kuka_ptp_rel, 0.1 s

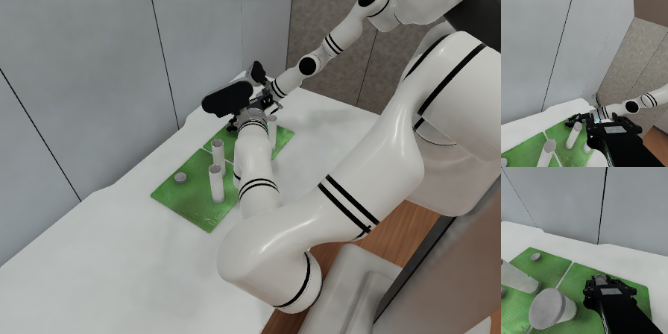R joints 59 101 3 38 -47 -4 -25, 536 -112 39, 63 32 -71, 41 -91 -5, 34. L joints -19 -86 133 99 48 9 -118, 383 -4 267, 50 -82 -28, -71 -58 41, 52. Camera 22 571 747, 37 -57 -73, -84 -54 0

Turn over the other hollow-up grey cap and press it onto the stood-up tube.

R: PTP_REL {A1 -1.59, A2 -1.46, A3 2.50, A4 1.81, A5 -2.30, A6 0.50, A7 -0.20}
R: GRIP(23.6)
L: PTP_REL {A1 0.80, A2 -0.81, A3 -1.19, A4 -0.87, A5 -0.29, A6 1.86, A7 0.81}
L: GRIP(52.8)
